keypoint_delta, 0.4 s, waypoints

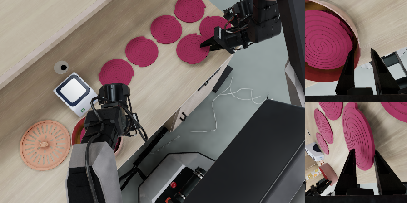R 189 814 473, -70 70 12, 70 71 -10, 26. L -97 793 172, -4 99 12, 95 0 30, 24. Camera 856, 0 95 31, 100 0 0

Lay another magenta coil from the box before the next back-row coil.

R517517496503504498497497498 L501507501505499503497500501
